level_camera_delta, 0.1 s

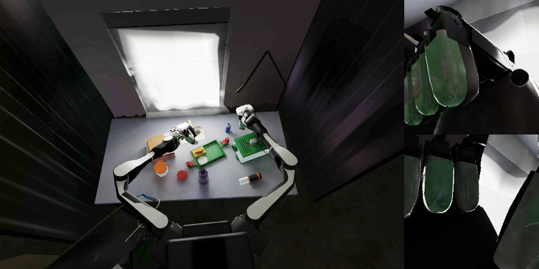R 218 1126 742, -55 83 -8, 0 -9 -100, 50, tips 47 109 71, 48 34 75, 23 73 8, 36 71 -7, 49 71 -22. L -69 1137 646, 88 47 0, -12 24 96, 42, tips 27 -107 77, 27 -38 80, 18 -73 13, 35 -70 1, 50 -70 -13. Camera 1280, -2 86 51, 100 2 0

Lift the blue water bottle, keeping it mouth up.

R488505509500504496508t500499500i500501500 L496496503500501495507t500501500i500499500
